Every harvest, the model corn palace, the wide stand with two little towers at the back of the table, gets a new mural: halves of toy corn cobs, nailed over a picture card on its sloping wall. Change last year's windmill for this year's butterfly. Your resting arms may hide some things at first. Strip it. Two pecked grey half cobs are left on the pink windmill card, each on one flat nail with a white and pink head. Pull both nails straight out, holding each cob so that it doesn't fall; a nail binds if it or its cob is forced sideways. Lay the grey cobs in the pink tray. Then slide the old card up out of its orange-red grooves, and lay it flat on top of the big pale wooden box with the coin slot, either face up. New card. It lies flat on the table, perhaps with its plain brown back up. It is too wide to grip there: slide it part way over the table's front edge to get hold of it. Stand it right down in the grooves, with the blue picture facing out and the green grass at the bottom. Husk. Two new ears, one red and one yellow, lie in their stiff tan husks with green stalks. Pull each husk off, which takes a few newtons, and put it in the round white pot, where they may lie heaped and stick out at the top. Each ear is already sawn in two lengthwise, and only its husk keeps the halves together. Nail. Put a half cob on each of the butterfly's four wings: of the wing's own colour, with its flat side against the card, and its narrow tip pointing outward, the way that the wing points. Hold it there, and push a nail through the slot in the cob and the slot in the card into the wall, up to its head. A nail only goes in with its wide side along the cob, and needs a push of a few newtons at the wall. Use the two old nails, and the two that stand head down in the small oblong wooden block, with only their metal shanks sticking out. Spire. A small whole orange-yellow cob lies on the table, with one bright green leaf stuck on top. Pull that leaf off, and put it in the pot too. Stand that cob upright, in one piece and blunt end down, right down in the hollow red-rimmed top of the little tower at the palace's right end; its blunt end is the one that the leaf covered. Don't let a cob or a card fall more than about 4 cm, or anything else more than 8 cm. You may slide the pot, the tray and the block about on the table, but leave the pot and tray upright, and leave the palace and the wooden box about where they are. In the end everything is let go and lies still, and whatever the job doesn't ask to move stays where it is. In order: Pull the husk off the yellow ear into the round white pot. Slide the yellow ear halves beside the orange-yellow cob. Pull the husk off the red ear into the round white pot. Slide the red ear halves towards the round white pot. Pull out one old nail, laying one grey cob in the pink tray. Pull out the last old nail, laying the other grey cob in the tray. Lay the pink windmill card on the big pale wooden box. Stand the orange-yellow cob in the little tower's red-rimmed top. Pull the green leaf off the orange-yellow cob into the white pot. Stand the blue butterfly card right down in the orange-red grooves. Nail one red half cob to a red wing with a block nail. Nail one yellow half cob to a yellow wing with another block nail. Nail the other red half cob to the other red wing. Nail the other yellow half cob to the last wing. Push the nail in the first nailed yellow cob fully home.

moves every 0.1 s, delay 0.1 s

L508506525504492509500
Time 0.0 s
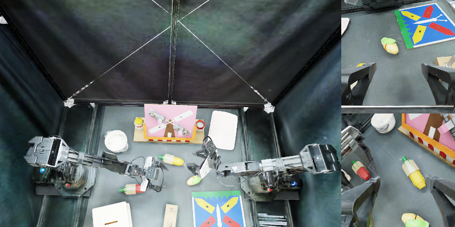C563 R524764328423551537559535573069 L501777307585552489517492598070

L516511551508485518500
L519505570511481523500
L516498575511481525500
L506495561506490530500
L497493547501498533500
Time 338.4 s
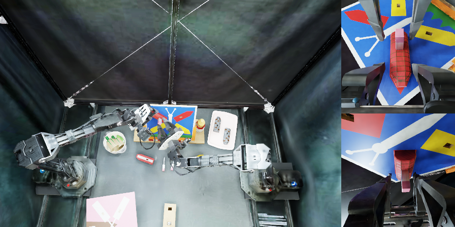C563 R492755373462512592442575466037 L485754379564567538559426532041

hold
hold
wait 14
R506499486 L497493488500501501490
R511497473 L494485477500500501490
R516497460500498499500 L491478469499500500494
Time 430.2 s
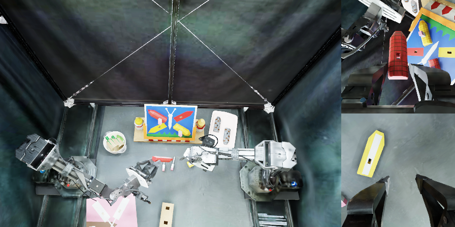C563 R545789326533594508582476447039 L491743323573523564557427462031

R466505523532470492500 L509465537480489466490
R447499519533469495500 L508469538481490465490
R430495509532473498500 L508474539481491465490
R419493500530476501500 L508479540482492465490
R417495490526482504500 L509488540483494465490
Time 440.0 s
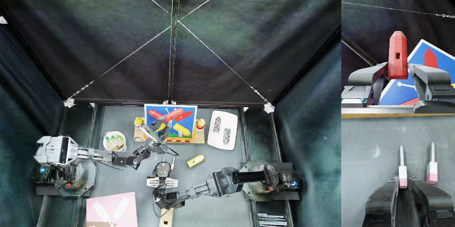C563 R496809327504558581600499496011 L501735365564488576442427537031

R502457503
R502450503
R509442502498502506490
R516436501497502510490
R521430501496503515490
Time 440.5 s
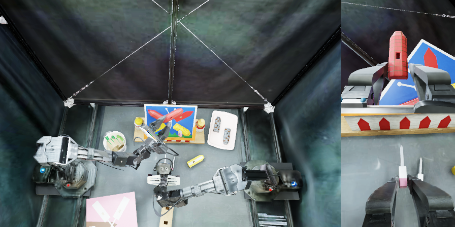C563 R498795328505558581600499495011 L501735365564488576442427537031

R524429499494503518490
R526431500492503522490
R528433501490504525490
R529435504488505528490
R529437505486505530490
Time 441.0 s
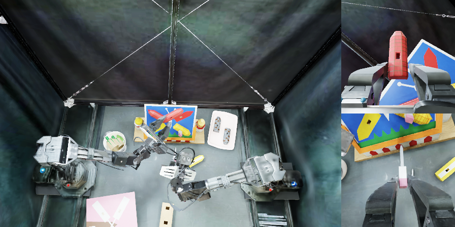C563 R510763328490565575595530487011 L501735365564488576442427537031

R524440509485506532490 L513516494
R521444514484506533490 L527530486
R509450522485506531490 L533539482
R497455528487505529490 L532539482
R491477531493503519490 L522532498
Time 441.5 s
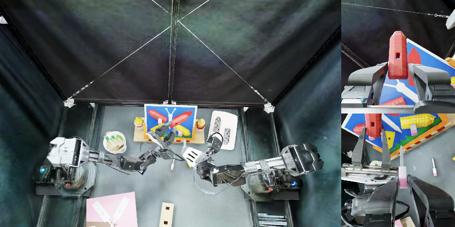C563 R518737332462569562568566469011 L509745361564488576443427537031

R490495532497502510490 L514525511
R493511530499501503490 L508519522
R497516528 L504516530
R498513518 L502510522
R498507509 L502505511
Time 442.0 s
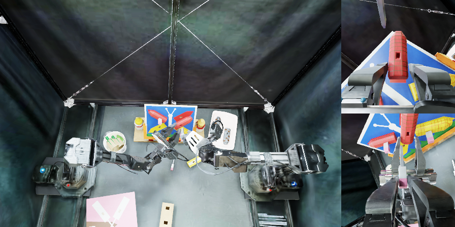C563 R516736344455566560557573463011 L514755365564488576443427538031

R498503503 L502500503
R498503501 L502500501
R499502502
R498502502
R498501502
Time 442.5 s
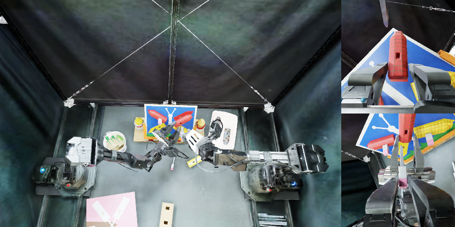C563 R516737346455566560557573463011 L513756368564488576443427537031

R498501502
R498501502
R498501502
R498501502
R498501502
R498501502
R498501502
R498500503
R498502502
hold
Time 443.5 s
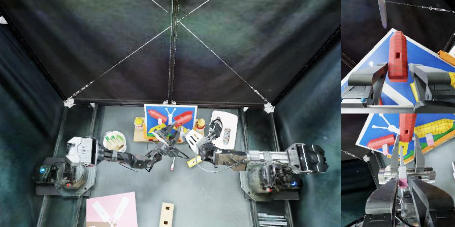C563 R516737346455566560558573463011 L514756368564488576443427537031

hold
hold
hold
hold
hold
hold
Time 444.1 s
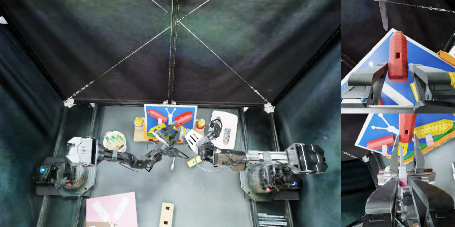C563 R516738346455566560558573463012 L514756368564488576443427537031

R500498500
R500498500
R499503506 L501502505
R499509512501500501490 L501505509501500501490
R500514514 L501506513
R502516514502501500490 L500504514501500501490
R502514511 L500504513
R501510506 L500502508
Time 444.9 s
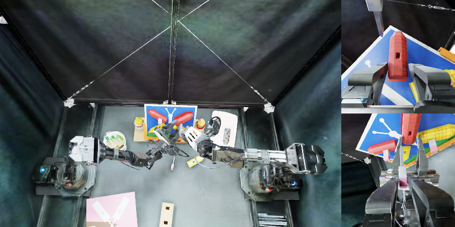C563 R515741351454564561557574465012 L515758371565488575444426537031

R502509506 L500501504
R502510505 L500499502
R503510506 L499500502
R502510506 L499499502
R502510506500501500490 L499500502
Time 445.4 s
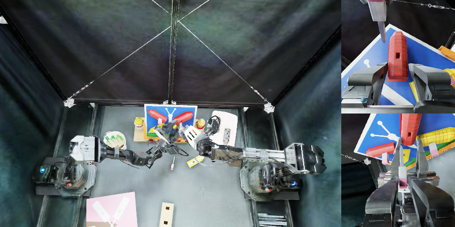C563 R515743354453564561557575465012 L515758372565488575444426537031

R502509505 L499499502
R502506503 L499499502
R502504501 L499499502
R502504500 L499499502
R502505500 L499499502
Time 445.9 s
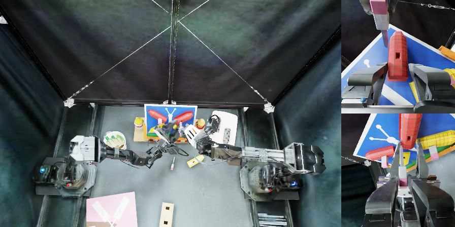C563 R515744355453564562556575465012 L515758372565488575444426537031

R503505500 L499499502
R502503500 L499500502
R502502500 L499500502
R502503500 L499499502
R502503500
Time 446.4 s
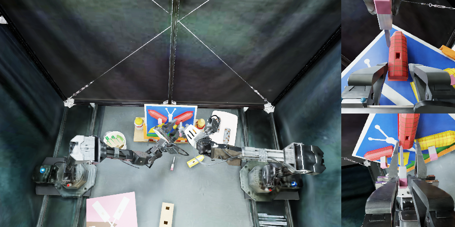C563 R515745355454564562556575465012 L515758372565488575444426537031

R502501500
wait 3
R501504502 L500501502
R501506504 L500501503501500499490
R500506504 L500502504
R500506505 L500502503
R501508505 L500501502
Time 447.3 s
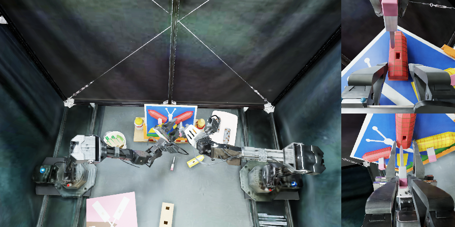C563 R515747356454564562556575465012 L514759373565487575443426536031

R501508505
R501506504
R500504502
R500503501
R499502499
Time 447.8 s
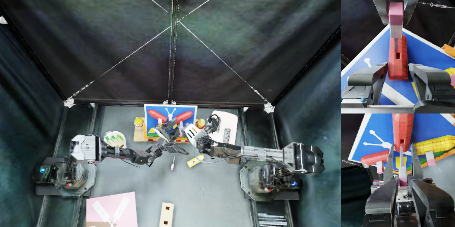C563 R515749358454564562556575465012 L514759374565487575443426536031

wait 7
R501502502 L500501501
R501504505 L501503502501500499490
R500504506500501499490 L501502503
R501504507
R501503507
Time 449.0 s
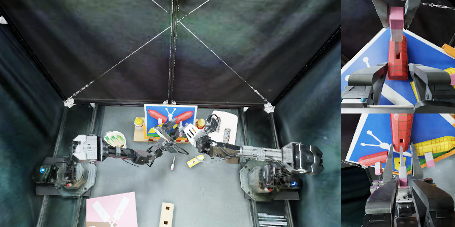C563 R515751359455564562557574464012 L515759374565486575443426535031

R500500506
R499501508
R500502509
R500502508
R500502508
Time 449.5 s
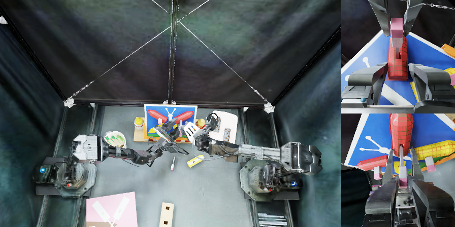C563 R515752361455564562556574464012 L515759374565486575443426535031

R500503508
R500504509
R501502508
R501502506
R501502505
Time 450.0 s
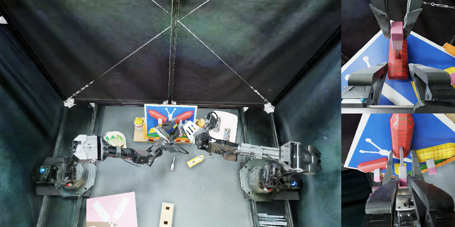C563 R515752363455564562556574464011 L515759375564486575442426535031

R501502505
R501502505
R501502505
R501502505
R501502505
R501502505
R501501505
R501502505
R501501504
R501501504
R501502504
R501501504
R501502508
R501503512
R501504513
R503504515
R504504516
R504502512
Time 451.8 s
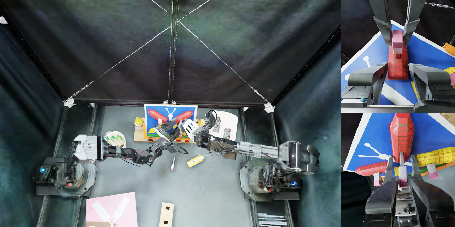C563 R515754365455565561557574464012 L515759375564486575442426535031

R504501511
R505501511501501500490
R505502512
R505502512
R504501511
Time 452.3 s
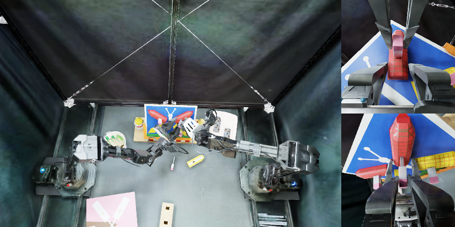C563 R515755367454564561557574465012 L515759375564486575442426535031

R503500510
R503500509
R503500508
R504501508
R504500509
R504500508
R503500508
R503500508
R504499508
R503500508
R503500508
R503500508
R504501509
R504500509
R503500508
R504500509
R504499510
R505500511
R505502513
R505502514501503499490
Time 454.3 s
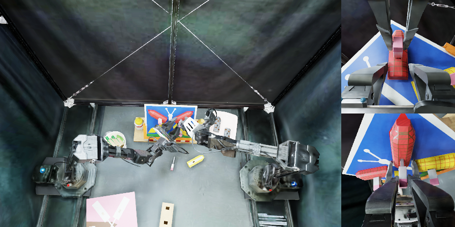C563 R515755368454564561556575464012 L515759375564486575442426535031

R506503515501503499490
R506502516
R507502518501503499490
R508503520501503499490
R509504521501504499490
R510503522502504499490
R510502522502504498490
